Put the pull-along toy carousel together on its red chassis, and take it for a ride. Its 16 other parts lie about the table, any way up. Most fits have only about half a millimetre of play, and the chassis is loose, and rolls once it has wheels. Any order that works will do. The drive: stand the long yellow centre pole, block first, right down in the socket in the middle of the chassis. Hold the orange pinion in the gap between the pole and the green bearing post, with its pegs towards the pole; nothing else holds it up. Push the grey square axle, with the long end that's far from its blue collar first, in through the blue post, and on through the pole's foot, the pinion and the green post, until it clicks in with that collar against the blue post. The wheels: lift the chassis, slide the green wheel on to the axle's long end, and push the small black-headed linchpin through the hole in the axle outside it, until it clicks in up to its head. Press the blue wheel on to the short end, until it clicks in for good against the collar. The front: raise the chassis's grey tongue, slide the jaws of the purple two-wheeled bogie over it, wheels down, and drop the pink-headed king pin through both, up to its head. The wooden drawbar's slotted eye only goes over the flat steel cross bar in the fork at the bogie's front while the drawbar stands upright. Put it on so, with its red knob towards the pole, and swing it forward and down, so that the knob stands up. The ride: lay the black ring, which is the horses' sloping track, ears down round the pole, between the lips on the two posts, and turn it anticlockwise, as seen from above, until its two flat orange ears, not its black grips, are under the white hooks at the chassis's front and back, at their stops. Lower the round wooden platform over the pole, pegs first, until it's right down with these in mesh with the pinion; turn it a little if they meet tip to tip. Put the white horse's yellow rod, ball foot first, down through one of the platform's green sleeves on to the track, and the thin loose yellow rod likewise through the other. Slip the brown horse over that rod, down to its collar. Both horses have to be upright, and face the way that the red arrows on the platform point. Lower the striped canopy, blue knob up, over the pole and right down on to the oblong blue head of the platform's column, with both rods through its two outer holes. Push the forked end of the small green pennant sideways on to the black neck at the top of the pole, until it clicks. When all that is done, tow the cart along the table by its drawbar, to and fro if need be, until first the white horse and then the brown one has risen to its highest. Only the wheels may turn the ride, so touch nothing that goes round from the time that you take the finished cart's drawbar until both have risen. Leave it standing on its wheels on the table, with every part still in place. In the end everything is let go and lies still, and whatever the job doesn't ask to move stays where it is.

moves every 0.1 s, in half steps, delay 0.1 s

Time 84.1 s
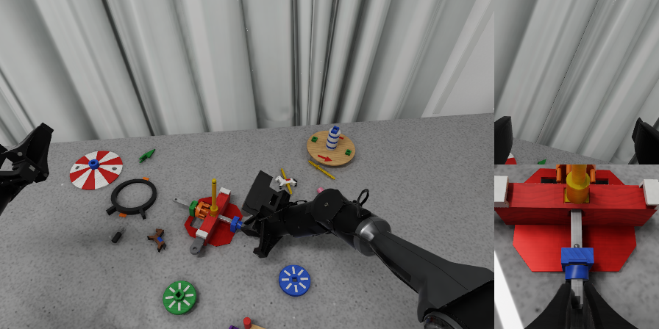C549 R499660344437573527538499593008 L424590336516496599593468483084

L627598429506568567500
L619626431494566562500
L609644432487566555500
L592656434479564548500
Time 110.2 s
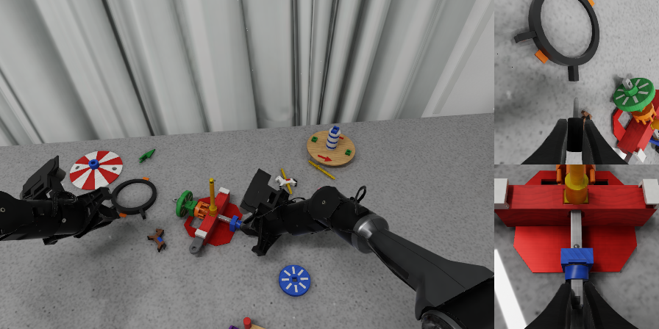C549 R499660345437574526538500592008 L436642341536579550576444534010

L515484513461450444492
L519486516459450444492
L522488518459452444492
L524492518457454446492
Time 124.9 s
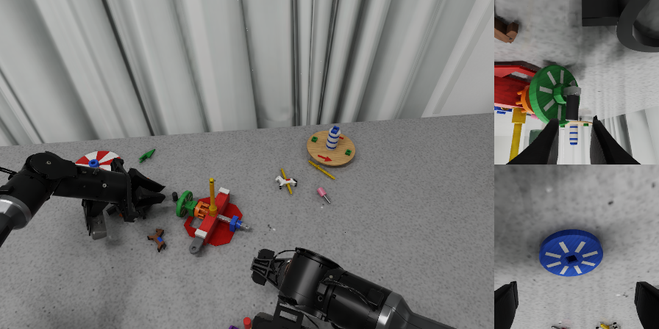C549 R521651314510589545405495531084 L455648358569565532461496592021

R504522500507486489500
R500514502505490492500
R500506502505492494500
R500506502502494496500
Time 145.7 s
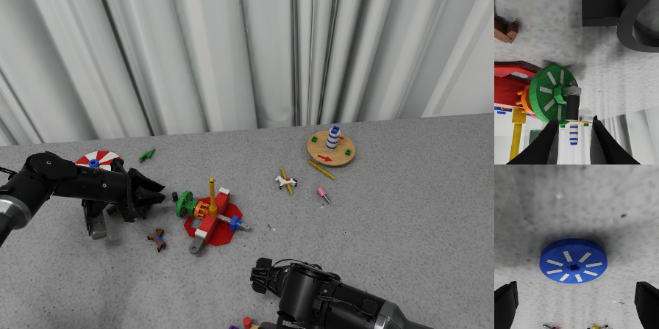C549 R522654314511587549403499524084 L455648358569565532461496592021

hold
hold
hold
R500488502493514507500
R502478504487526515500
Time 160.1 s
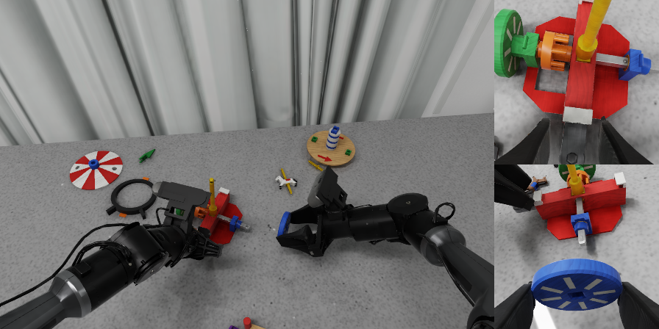C549 R518648337418553520538525589059 L476653336519580556595499469032

R492478499501502510490 L516490528518514506500
R496484500501500506490 L514490525518512506500
R498490500 L514490525518512506500
R498496500 L514490525516512503500
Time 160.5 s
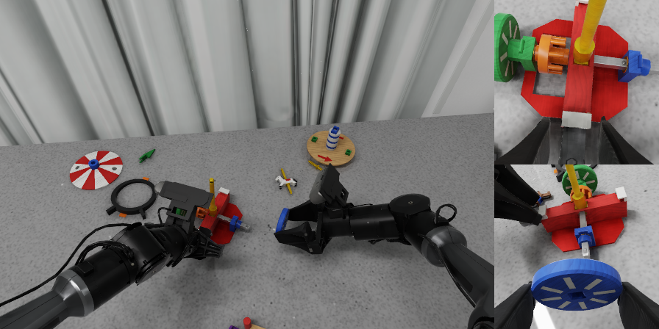C549 R517646337415549521537527589059 L476653337519580557594501467032

L512490521514508503500
L507490515510506503500
L503490510506504501500
L504492504
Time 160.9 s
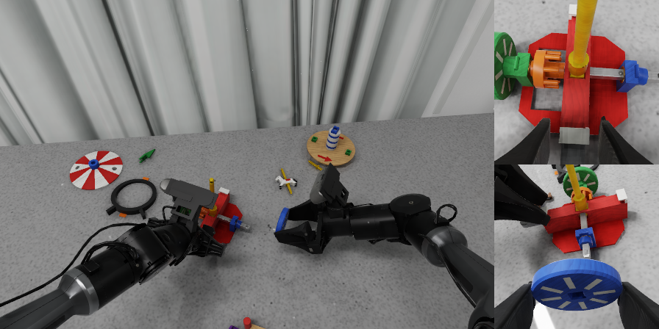C549 R517646337415549521537527589059 L477653339520577561593504463032

L502494502
hold
hold
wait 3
L501510510
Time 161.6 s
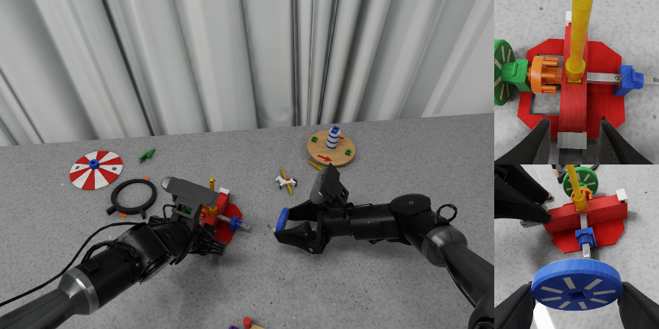C549 R517646337415549521537527589059 L478652340521576561593504462032

L504522520
L508530527
L507532529
L508526525
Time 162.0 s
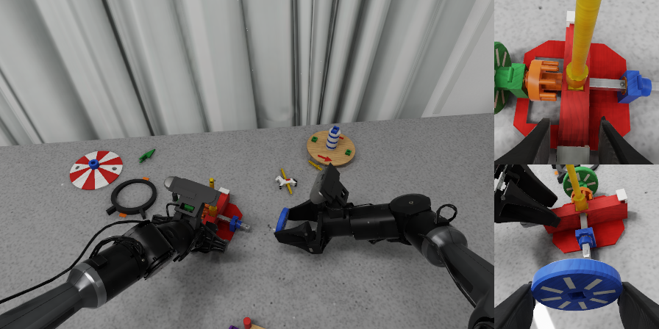C549 R517646337415549521537527589059 L479656343521576561593504463032

L506520521502500502500
L505512514
L501508512
L499502508
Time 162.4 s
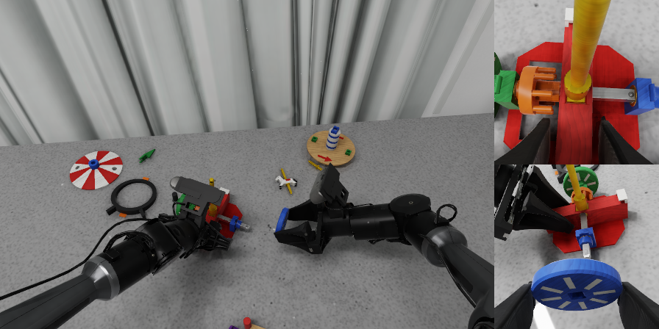C549 R517646337415549521537527589059 L480659345521577561593505462032

L500498504
hold
hold
L498498502502500500468
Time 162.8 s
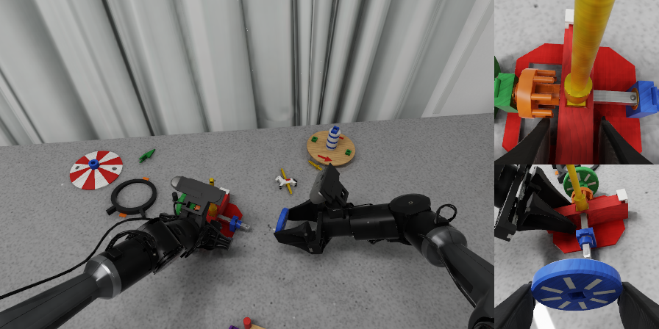C549 R517646337415549520537527589059 L480660346521577561593505463032

L500498500502500500468
L500498500502500498480
L500498500500500498480
L500500500500500500480
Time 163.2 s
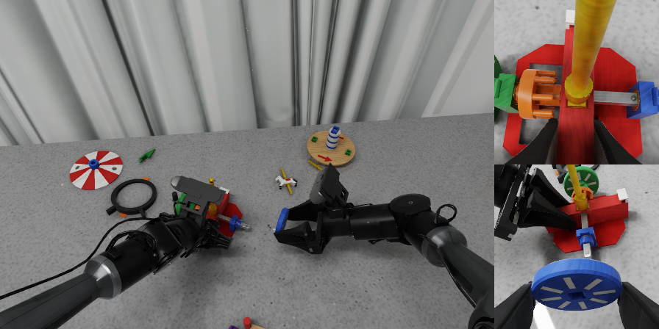C549 R517646337415549520537527589059 L480660346520576561593505463022

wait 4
L500488500499500494490
L500478500497500488490
L500480500499500488490
L502482500499498490490
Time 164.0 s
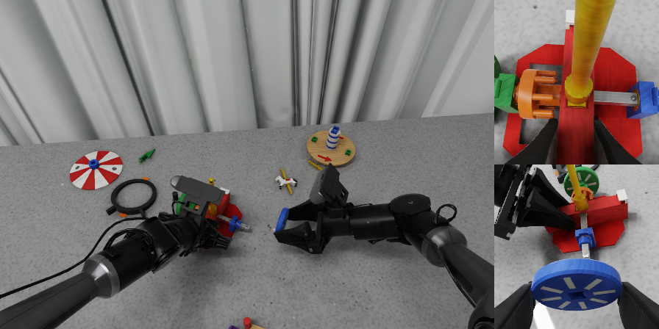C549 R517646337415549521537527589059 L479659346523577560592502462022

L502484500501498492490
L502486500
L502486500
L502486500
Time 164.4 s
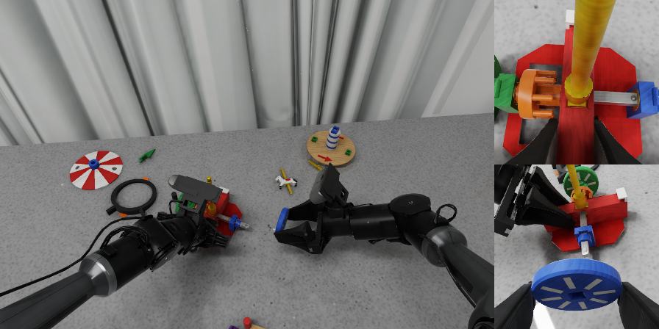C549 R517646337415549521537527589059 L479659346523577560593501462022

L502486502
L504488502
L504490502
L502490502
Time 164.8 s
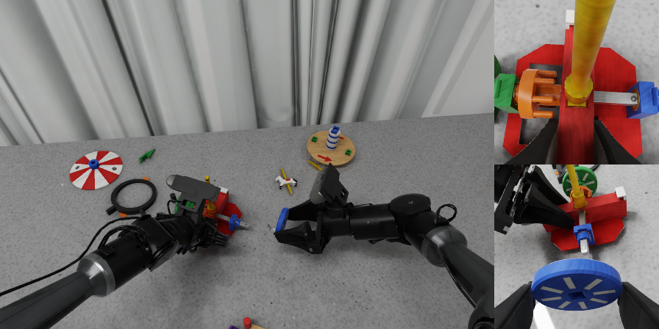C549 R517646337415549521537527589059 L479659346524577559593500463022

L502490502
L502492502
L502494502
L504494502
L504494502
L504494502
L502494502
L502496502
L502496500
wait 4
R481516510504500500490
R464530517506498501490
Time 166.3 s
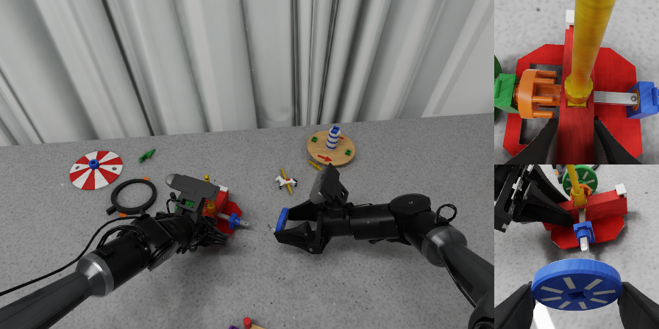C549 R516646337415549521537526589059 L479658346524576560593499463022

R466532519
R470536517502500498490
R474534516502502498490
R477532514
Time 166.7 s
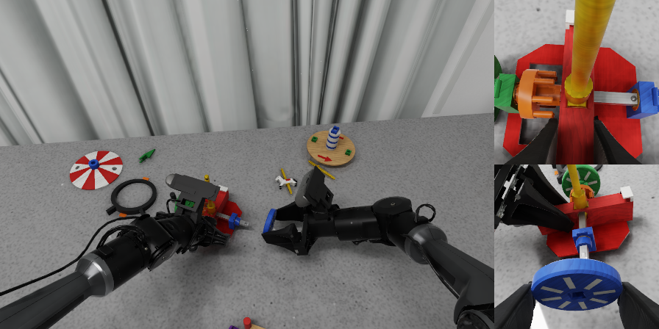C549 R510650339415548521535523591059 L479658346524576560593499463022

R485524509502502498490
R489522505
R490522501
R488524501500500498490
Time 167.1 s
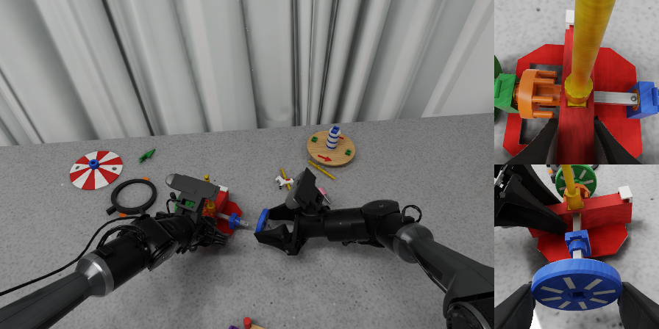C549 R507653341415548523536521591059 L479658346524576560593499463022

R490524499
R494520497
R494522495
R493524493
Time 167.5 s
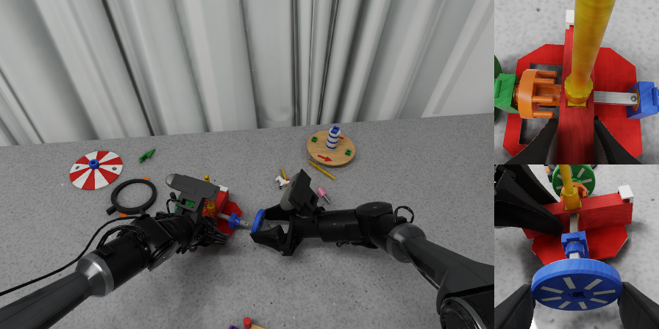C549 R506654343416548524537519591059 L479658346524576560593499463022

R493524493496498498490
R497518494
R499514492
R501510492
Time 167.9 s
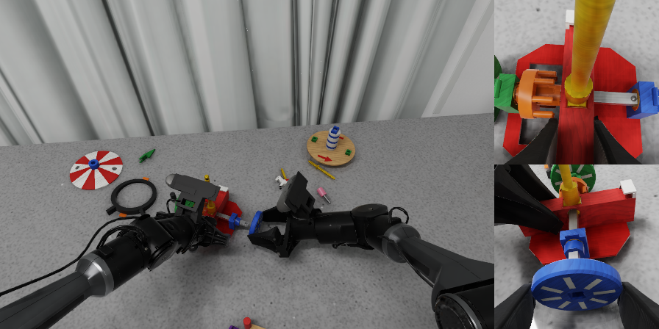C549 R505656343416548524537519591059 L479658346524576560593499463022

R501510492
R501510492
R501510492
R501508494
R500504496
R500502496
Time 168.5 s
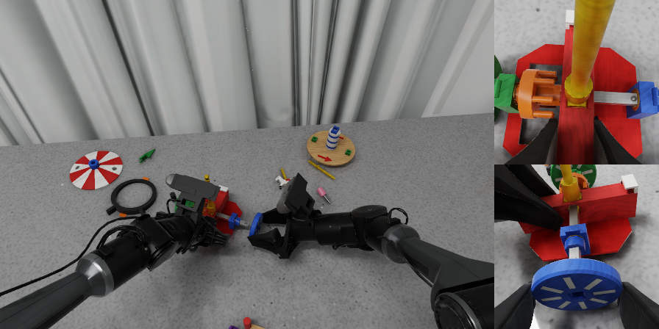C549 R505657342416549523537520591059 L479658346524576560593499463022

hold
hold
hold
hold
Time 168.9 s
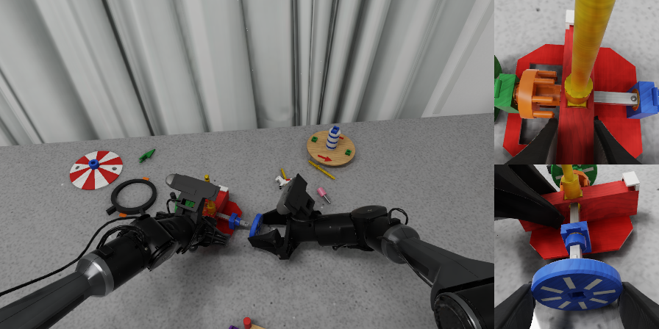C549 R505658342416549523537520591059 L479658346524576560593499463022

hold
R494498501
R488498503
R486498505500500498490
R489496507
R495496512
R499496514
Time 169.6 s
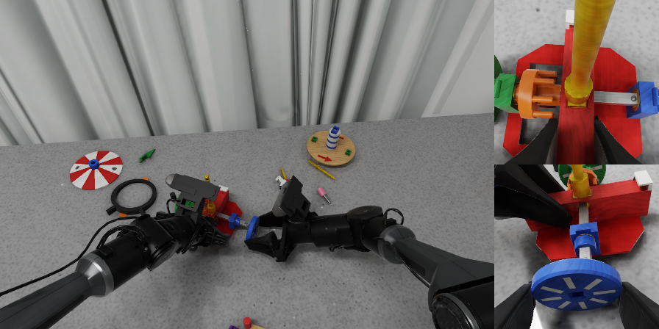C549 R503658341416550521535520591059 L479658346524576560593499463022

R501494512
R501494512
R501494512
R499494510
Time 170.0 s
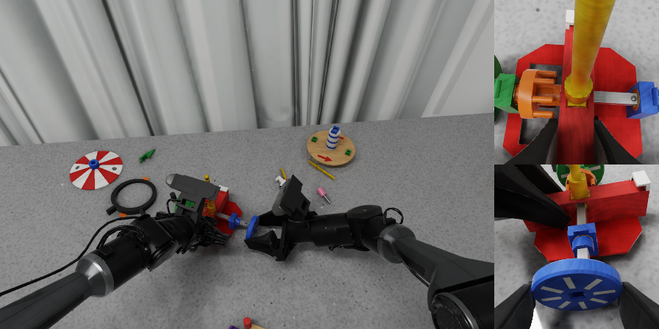C549 R503658342416550522536520591059 L479658346524576560593499463022

R499498506
hold
hold
hold
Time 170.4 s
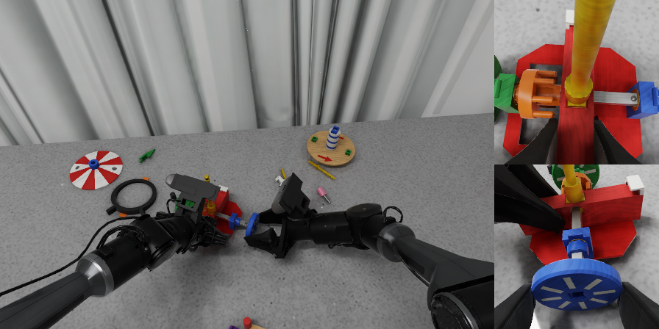C549 R503658342416550523537520591059 L479658346524576560593499463022

hold
R494498503
R489498505
R487498507
R485500507
R485500507
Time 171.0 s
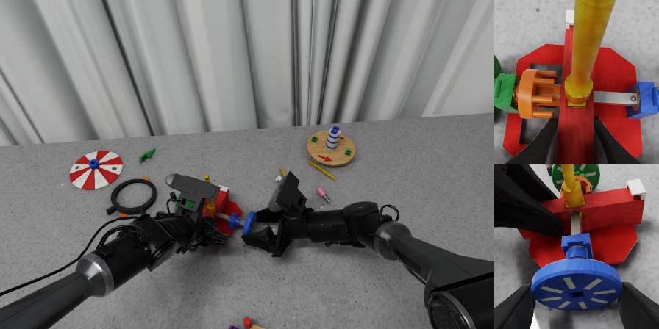C549 R501657343416550523536519591059 L479658346524576560593499463022

R486500505
R485500507
R483500508
R485500509
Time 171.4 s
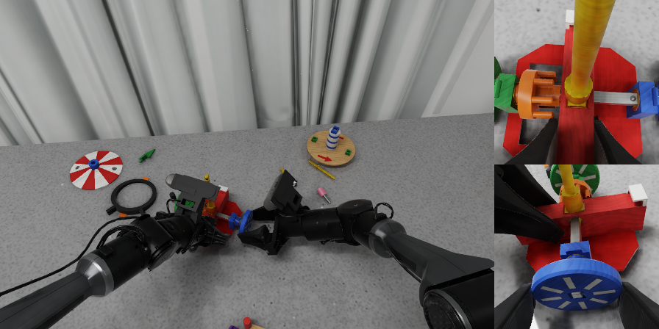C549 R499657344417550523536519591059 L479658346524576560593499463022

R489498505500502504490 L506498499
R492496501 L512498497500502498490
R492494499 L514496495
R494496499 L514496495
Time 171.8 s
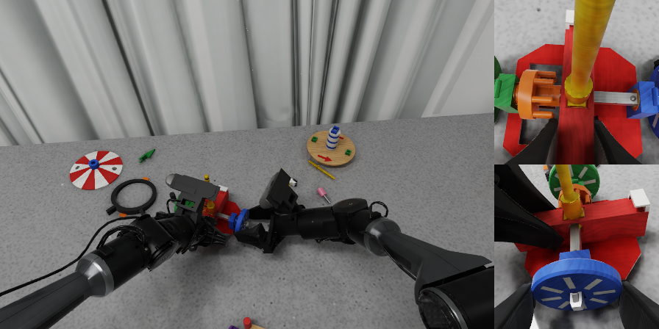C549 R498657345416550523536520591059 L479658346524576560593499463022

R496496500 L514496497
R496496500 L514496495
R496496500 L514496495
R496496500 L514498495
R496496500 L514496495
R496496500 L514498495
R496498500 L514498495
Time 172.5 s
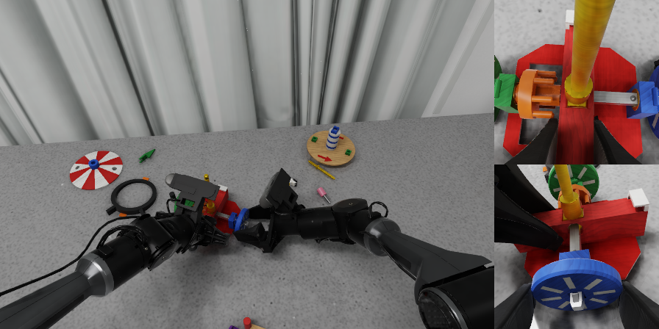C549 R497657345416549523537520591059 L479658346524576560593499464022

L514500495
L514500495
R502500498 L506500499
R506504497 L498502500500502500490
R506502497500500498527
R504502496500500498527
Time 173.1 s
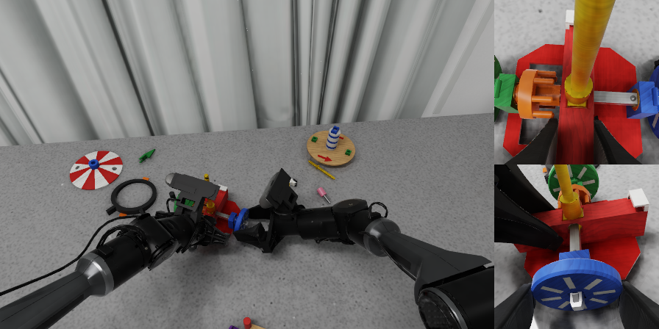C549 R497657345416549523537520591063 L479658346524576560593500463022

R504502498500500498521
R506502499 L491504505
R508502499 L487504507
R508500501 L487504505
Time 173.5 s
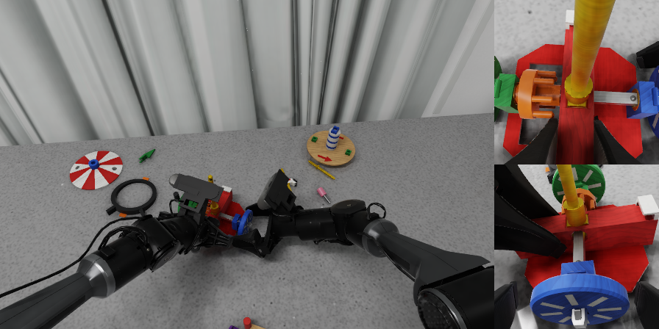C549 R497657345416549523536520591084 L481657346526576560592499461022

R508502499 L489504505
R537484491 L494504503
R566466484 L496504500
R576428461513490493500
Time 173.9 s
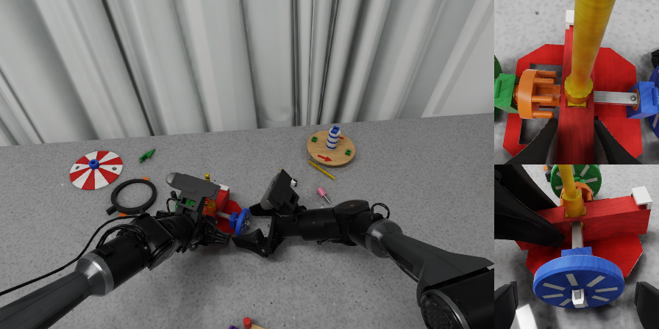C549 R502655345417550525538519591084 L480657346525576560593499463022

R570402438525480488500
R554392421540470478500 L496498500500498502490
R542394414547468470500 L494494499
R534406417550470462500 L496494500498486502490
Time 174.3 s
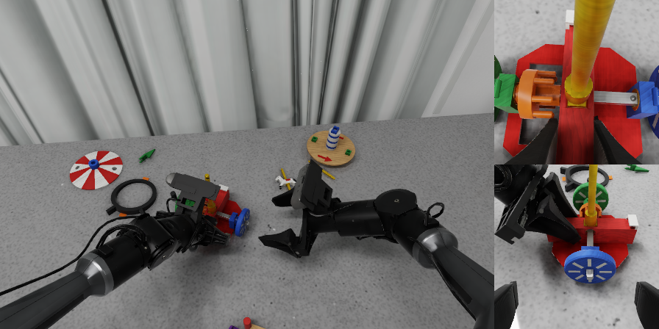C549 R511639335418552524528500596084 L480658346525576560593499463022

R531410427552474461500 L498496498498478502490
R532418439552482461500 L502494496498472502490
R531422447552486463500 L506496499500470502490
R530432461545492468500 L506500499498460502490
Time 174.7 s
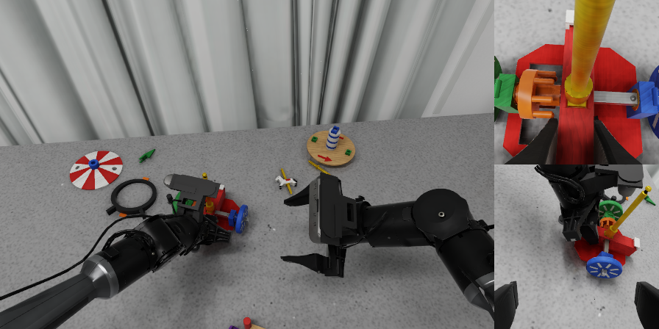C549 R516623320426561528507466594084 L480657346518576562596498474022

R529440473541498472500 L504502498498448504490
R525456488532502479500 L500502498497440506490
R522466500526506484500 L494500499497436508490
R513480515517508494500 L488498501499436510490
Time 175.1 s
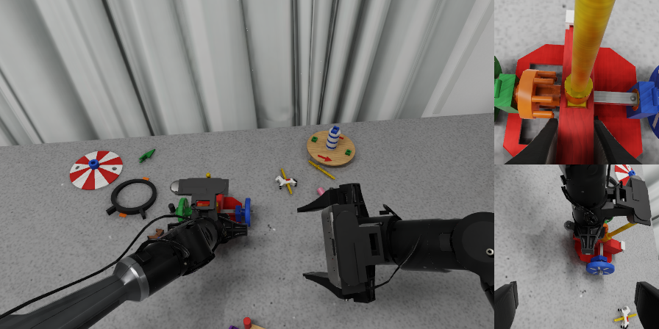C549 R521613310434566536492446584084 L484657346504577563600495500022

R505488529510508499500 L482496502499434512490
R501492536506510503500 L476504500501452514490
R500496538504510502500 L470512497501470516490
R500494538504510502500 L466512495500484518490
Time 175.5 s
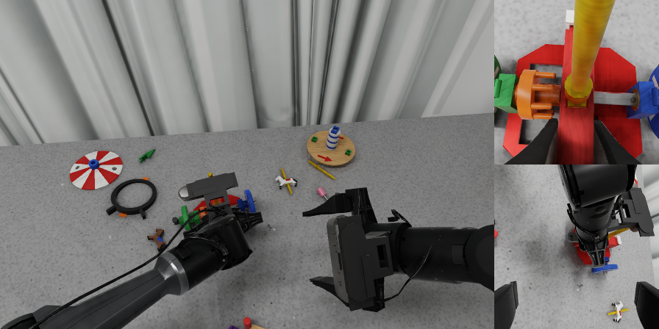C549 R522612308436567538490443582084 L487657347489578561596493526022

R498494538504510504500 L466510495500488518490
R499496536504508504500 L466510495500490518490
R499498530504506502500 L466510495500490518490
R500498520 L467510493500490520490
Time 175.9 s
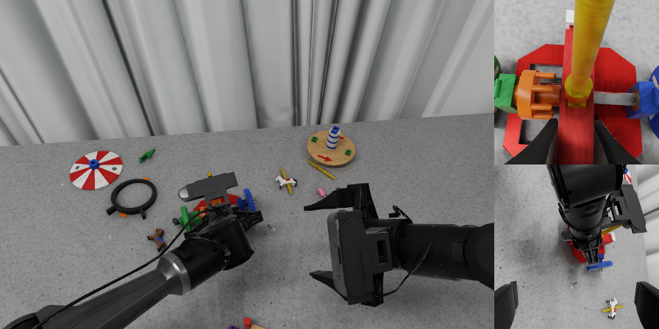C549 R522611311436565541493442581084 L487657347488578562596492528022

R499498512 L469510493498490520490
R500498504 L469510493498490518490
L470506493497492514490
L474504496497492510490
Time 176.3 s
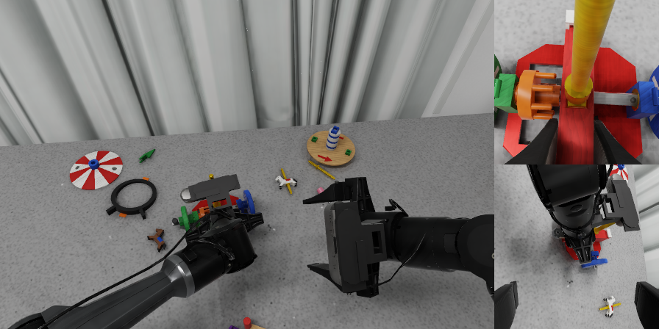C549 R522612313437565542494442581084 L486658347484577562596496528022

L480502496497494506490
L488500499
L494500501
L496498502
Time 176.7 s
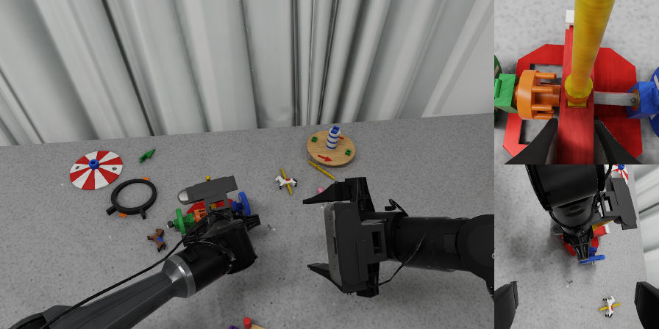C549 R522612313437565542493442581084 L484659346480577561595500531022

L496498502
L498498502500500500514
L500498500500500500512
L500498500500502500509
hold
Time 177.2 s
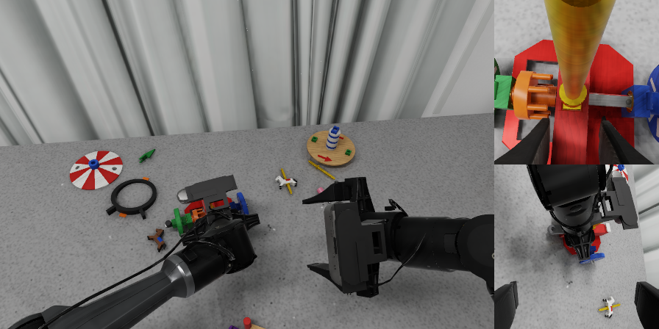C549 R522611313437565542493442581084 L483658347480576561595499531033

L502506498
L504508496
L513472469
L521438442
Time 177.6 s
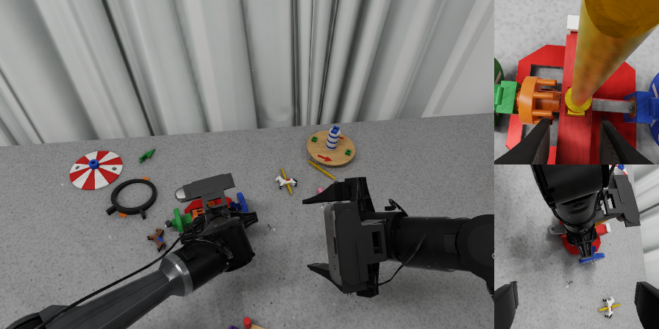C549 R522611313437565542493442581084 L483657347480576562595499532033

L521444448
L517466469
L509492489
L505502494
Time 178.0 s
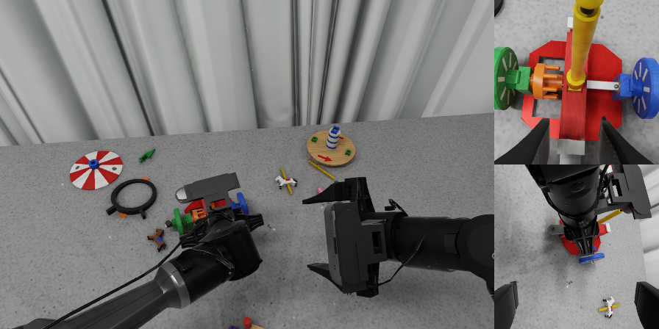C549 R522611313437565542493442581084 L485649340480576562595500531033

L506502497
L506504497
L506502497
L506502497
